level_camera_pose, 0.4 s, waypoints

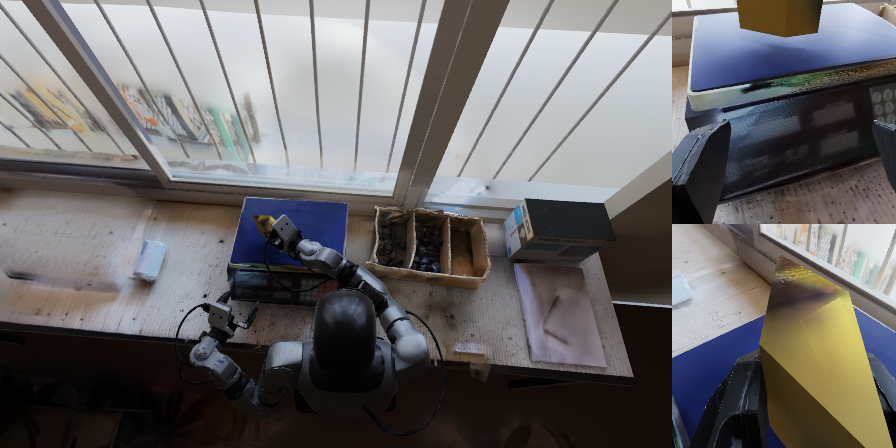R -186 914 464, -73 32 60, 64 1 77, 38. L -252 943 264, 36 27 89, 93 -3 -37, 80. Camera 1112, 0 89 47, 100 0 0
R454729366427532560564501577038 L437736316536527589593497463080

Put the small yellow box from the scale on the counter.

R489728349415531543545501589022
